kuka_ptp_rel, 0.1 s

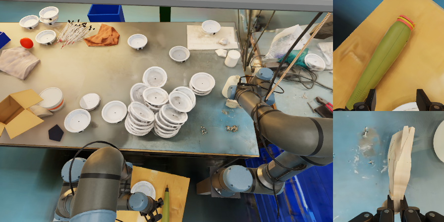R joints -92 -101 -117 -53 89 -78, 484 -533 75, 0 0 -100, 97 -24 0, 11. L joints -178 -124 -149 16 82 58, -159 5 -104, -16 -23 -96, -54 83 -11, 57. Camera -107 -49 1074, 46 2 -89, 5 -100 1

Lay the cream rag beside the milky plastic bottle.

R: PTP_REL {A1 -0.06, A2 -1.45, A3 0.50, A4 0.97, A5 0.00, A6 -0.06}
R: GRIP(0.3)
L: PTP_REL {A1 -4.84, A2 0.09, A3 0.48, A4 -1.41, A5 5.69, A6 -9.46}
L: GRIP(45.5)
